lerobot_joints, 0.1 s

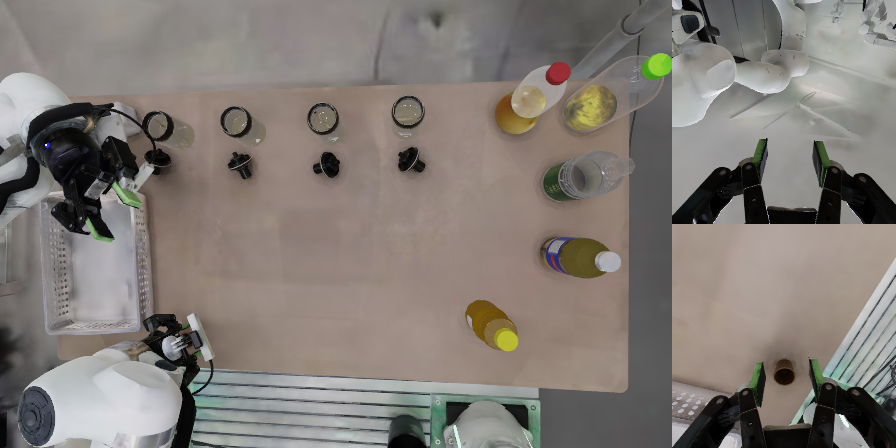R joints 58 24 12 -99 -8 118 138, 233 187 69, 1 -7 -100, -89 -46 3, 49. L joints 17 29 -21 -97 -76 53 -56, 465 152 347, -63 -71 32, 75 -66 2, 50. Camera 449 -206 852, 1 14 -99, 0 -99 -14
{"right_j1.pos": 58.0, "right_j2.pos": 24.0, "right_j3.pos": 12.4, "right_j4.pos": -98.5, "right_j5.pos": -7.7, "right_j6.pos": 118.2, "right_j7.pos": 138.3, "right_grip.pos": 60, "left_j1.pos": 16.5, "left_j2.pos": 29.1, "left_j3.pos": -21.2, "left_j4.pos": -96.5, "left_j5.pos": -76.4, "left_j6.pos": 52.7, "left_j7.pos": -56.1, "left_grip.pos": 60}

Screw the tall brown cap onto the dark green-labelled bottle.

{"right_j1.pos": 58.4, "right_j2.pos": 25.0, "right_j3.pos": 12.9, "right_j4.pos": -97.4, "right_j5.pos": -7.7, "right_j6.pos": 119.4, "right_j7.pos": 138.1, "right_grip.pos": 60, "left_j1.pos": 17.1, "left_j2.pos": 30.2, "left_j3.pos": -21.4, "left_j4.pos": -97.8, "left_j5.pos": -77.9, "left_j6.pos": 51.9, "left_j7.pos": -56.1, "left_grip.pos": 60}
